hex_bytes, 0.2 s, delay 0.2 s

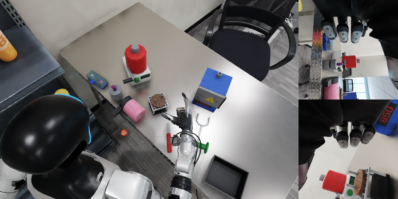R 83 643 295, -78 -14 62, -61 -8 -79, 89, tips -6 -46 137, -10 -167 128, 15 -88 86, 26 -92 78, 38 -100 70. L -315 621 250, 97 -23 6, -4 12 99, 91, tips -9 48 127, -13 171 121, 11 95 81, 26 99 78, 41 102 69. Camera 781, 0 89 45, 100 0 0

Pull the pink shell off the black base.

8E08C589587197B72C000800800800800800800800800800800800800800800800800800800800800800000800800800800800800800800800800800800800800800
